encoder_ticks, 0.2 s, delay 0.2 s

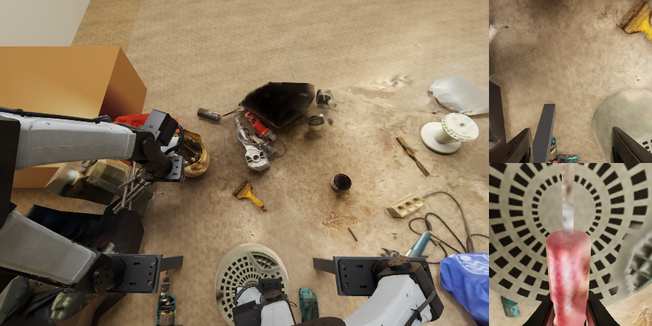R joints 107 143 44 10 0 15, -76 -63 271, 0 2 -100, 100 3 0, 21. L joints -18 106 44 -27 -1 -18, 255 225 434, 3 0 -100, 0 -100 0, 55. Camera 55 -1 1045, 37 2 -93, 1 -100 -1
3267,3680,2554,2166,2052,2224,21,1838,3251,2552,1741,2040,1839,55

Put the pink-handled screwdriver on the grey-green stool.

3354,3814,2689,2144,2046,2327,0,1838,3251,2552,1741,2040,1839,55
